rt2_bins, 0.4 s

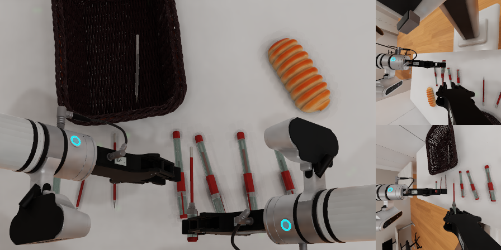R 214 0 139, -1 71 -70, 2 -70 -71, 13. L 283 42 152, 0 -67 -74, -6 74 -67, 23. Camera 150 -2 848, 28 2 -96, 2 -100 -1

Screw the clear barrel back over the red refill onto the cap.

0 128 128 128 128 128 128 255 131 208 120 203 128 124 159
